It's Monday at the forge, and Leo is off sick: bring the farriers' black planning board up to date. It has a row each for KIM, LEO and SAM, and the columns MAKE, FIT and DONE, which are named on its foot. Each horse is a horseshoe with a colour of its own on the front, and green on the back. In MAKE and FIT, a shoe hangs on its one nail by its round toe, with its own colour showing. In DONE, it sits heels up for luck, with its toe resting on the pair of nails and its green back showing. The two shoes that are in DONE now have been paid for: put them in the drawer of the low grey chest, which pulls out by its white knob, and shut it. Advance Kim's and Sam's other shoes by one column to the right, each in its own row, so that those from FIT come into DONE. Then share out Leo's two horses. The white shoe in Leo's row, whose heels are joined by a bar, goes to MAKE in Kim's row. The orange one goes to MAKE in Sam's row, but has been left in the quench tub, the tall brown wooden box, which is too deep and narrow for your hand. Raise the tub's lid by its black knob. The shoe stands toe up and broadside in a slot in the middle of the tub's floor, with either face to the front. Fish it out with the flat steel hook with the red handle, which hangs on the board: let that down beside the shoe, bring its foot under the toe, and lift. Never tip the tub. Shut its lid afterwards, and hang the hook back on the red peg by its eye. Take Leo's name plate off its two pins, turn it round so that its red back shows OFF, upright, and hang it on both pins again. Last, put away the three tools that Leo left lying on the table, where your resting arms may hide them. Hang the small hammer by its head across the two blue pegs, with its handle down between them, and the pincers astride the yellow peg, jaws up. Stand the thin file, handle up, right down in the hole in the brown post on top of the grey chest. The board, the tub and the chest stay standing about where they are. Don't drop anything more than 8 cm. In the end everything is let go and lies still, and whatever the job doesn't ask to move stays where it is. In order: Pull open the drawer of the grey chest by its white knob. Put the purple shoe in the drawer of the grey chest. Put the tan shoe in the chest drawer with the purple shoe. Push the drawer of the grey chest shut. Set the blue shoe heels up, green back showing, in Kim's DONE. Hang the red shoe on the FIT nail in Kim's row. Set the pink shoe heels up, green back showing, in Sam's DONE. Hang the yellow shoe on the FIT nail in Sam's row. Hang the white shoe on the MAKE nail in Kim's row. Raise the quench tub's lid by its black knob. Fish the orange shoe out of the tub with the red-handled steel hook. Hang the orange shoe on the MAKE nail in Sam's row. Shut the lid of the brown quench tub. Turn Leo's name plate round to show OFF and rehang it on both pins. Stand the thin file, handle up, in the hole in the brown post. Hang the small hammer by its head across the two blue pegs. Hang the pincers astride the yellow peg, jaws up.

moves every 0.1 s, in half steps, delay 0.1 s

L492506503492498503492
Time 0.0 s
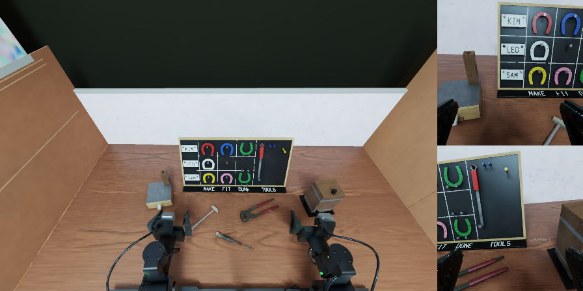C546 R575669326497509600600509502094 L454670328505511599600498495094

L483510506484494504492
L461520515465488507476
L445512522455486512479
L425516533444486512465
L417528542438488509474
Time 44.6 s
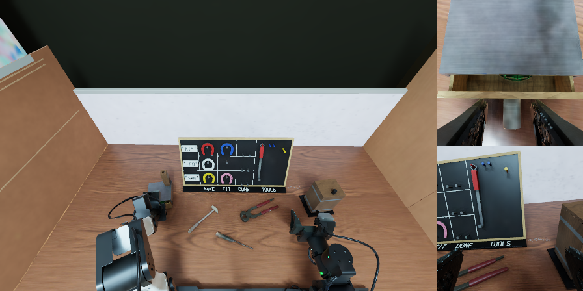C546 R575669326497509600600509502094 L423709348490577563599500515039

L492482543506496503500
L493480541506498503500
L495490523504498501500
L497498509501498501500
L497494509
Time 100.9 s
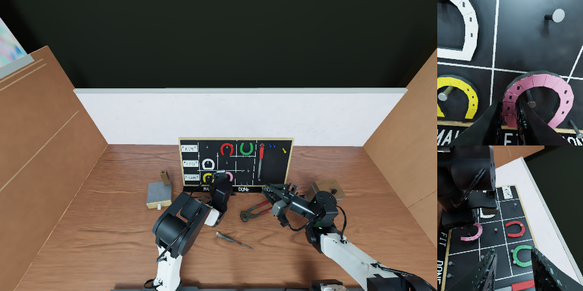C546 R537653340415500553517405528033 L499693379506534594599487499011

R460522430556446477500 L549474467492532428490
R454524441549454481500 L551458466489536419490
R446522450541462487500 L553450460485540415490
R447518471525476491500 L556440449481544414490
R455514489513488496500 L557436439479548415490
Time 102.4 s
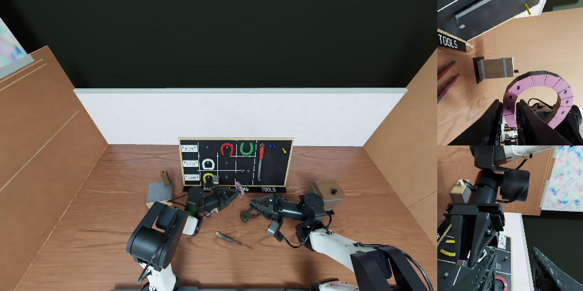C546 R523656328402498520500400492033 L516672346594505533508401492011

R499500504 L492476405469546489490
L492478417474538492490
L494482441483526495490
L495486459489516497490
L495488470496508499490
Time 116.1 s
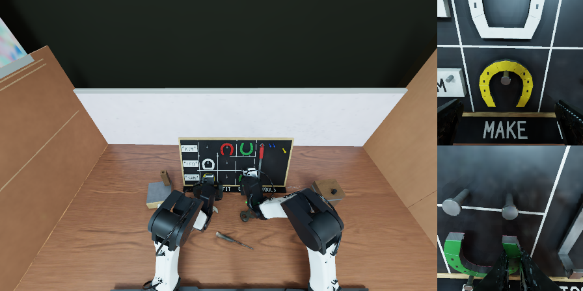C546 R534699383506544590599487499011 L483699378502534594600500498083

R499496510479500510490 L495510531
R499500504489498509490 L496508524
R499502501494498506490 L497506523
R497502500497498503517 L497504514
R499502499497498503517 L496504507
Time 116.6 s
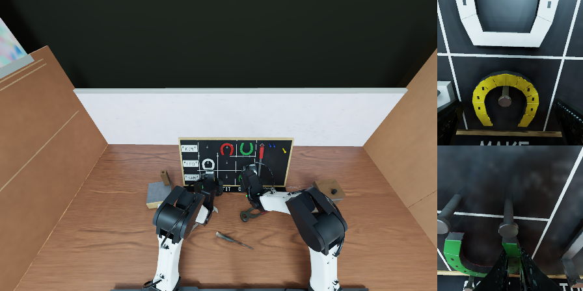C546 R534700384506556583599488501013 L483701385501534594600500499083

R499502499497498503514 L496502501
L496502501
L496502501
L494502503
R503494475 L494502503
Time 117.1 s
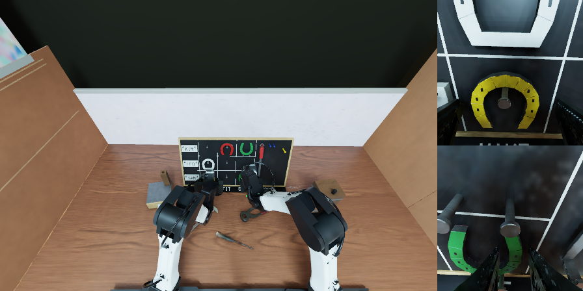C546 R534700384505556582599489502028 L483702385501534594600499499083

R504486450497502500500 L494502503
R512472439499502501500 L496502501
R519452443503502506500 L496502501
R548434463503502508500
R575428475502502510500
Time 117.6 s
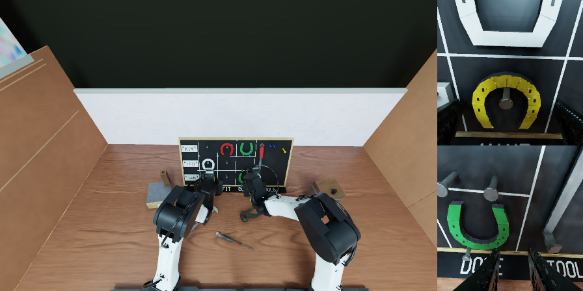C546 R537697377505559581599490502028 L483702385501534594600499499083

R600424478500502514500
R611422469500500514500
R606426450502494516500
R597430438504490516500
R588440421504488516500
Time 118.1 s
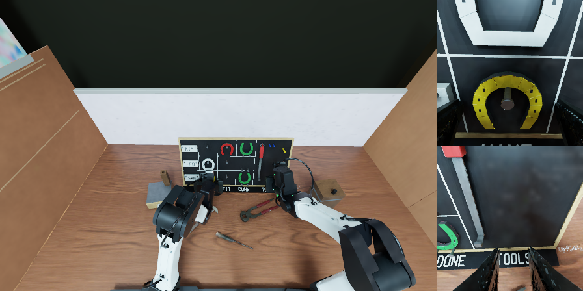C546 R561680371505558581600500495028 L483702385502535594600500498083

R581446412504486516500
R571452402509484514500
R563454396513484515500
R560466391520482514500
R558474389528480514500
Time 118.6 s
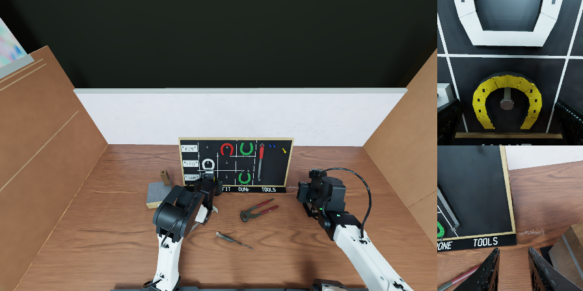C546 R584666352501552585599511492028 L483702385502535594600500498083

R570490412540476505500
R576500434547472498500
R575522453544466490508
R566542456535464487508
R535556470524464487500
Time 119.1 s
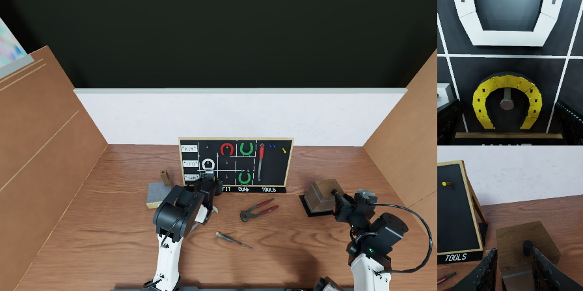C546 R612660337504519598600507494034 L483702385502535594600500498083

R513564481517468491500
R484544502510474496500
R476540516500482506500
R475524514497488506500
R479518507497492506500
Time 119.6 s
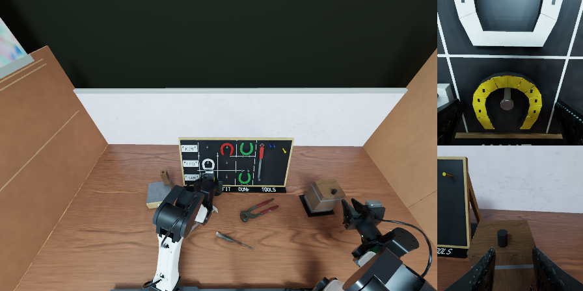C546 R618667336494508599600498507035 L483702385502534594600500498083

R484512502497496506500
R487510502499496504500
R487510502499496504500
R487510502499496504500
R486512500497496506500
R486512500497496506500
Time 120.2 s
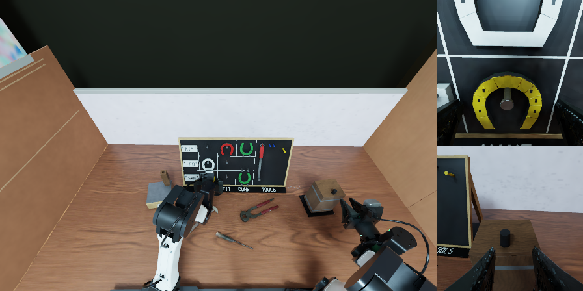C546 R618667337493508599600498507035 L483702385502534594600500498083

R486512500497496506500
R486512500497496506500
R484512502497496506500
R486512500497496506500
R486512500497496506500
R487512502497496506500
R487512502497496506500
R486512500497496506500
R486512500497496506500
R486512500497496506500
R487512502497496506500
R487512502497496506500
R487512502497496506500
R489512500497496506500
R489512500499496504500
R489512500
R489510500
R489510500
R489510500
R489510500 L500500500500500500460
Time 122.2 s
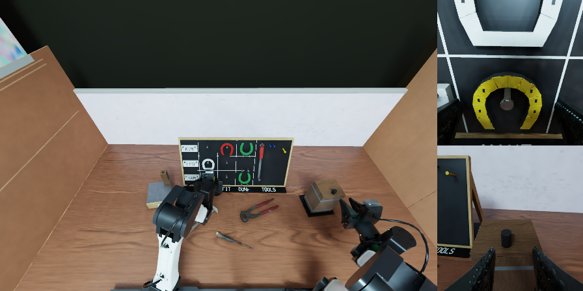C546 R618668337492508599600499508035 L483702385502534594600500498083

R489510500 L500500500500500500460
R489510500 L500500500500500500460
R490510499 L501500501500500500460
R493506499 L500500500500500500460
R496504499
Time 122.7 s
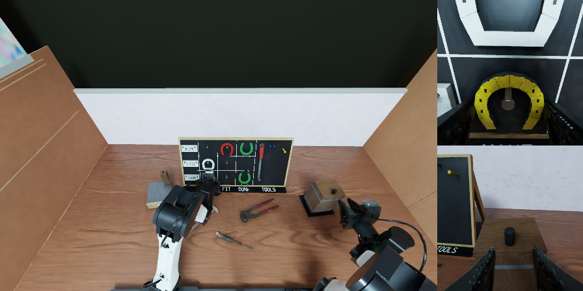C546 R617668337491509599600500509035 L482702385502534594600500498061

L506474497504500499490
L510448496506500497490
L507436487507498496490
L510426482508498494490
L510422470508498494490
L510426459508498494490
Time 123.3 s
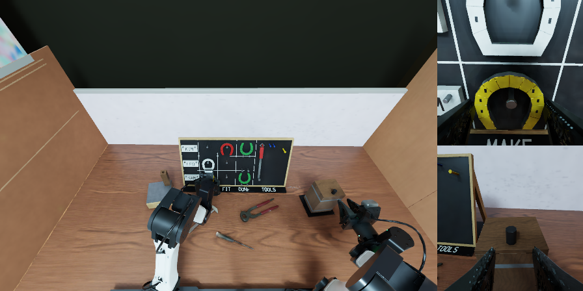C546 R616669337491509599600501509035 L482698383501535594600500499061

L538434464507500496490
L563444475504500499490
L596450479
L617438486507498496490
L606438509514496491490
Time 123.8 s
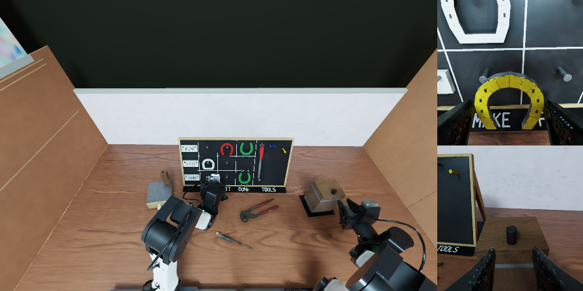C546 R616669337490509599600501510035 L492695375503541591600504495061

L581454523515492490490
L541482532513490493490
L519504530507490496490
L513494521507494496490
L514474517510496493490
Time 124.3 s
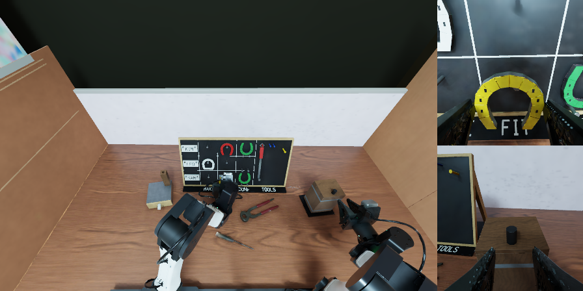C546 R616669337490509599600501510035 L503696377502539592600503496061

L516464515510496493490
L516466513510496493490
L516466513508498494490
L514468511508498494490
L516468513508498494490
L517468511508498494490
L517470511508498494490
L517468511508498494490
L516468513508498494490
L516468513508498494490
L517468511508498494490
L517468511508498494490
L517468511508498494490
L516468513508498494490
L516468513508498494490
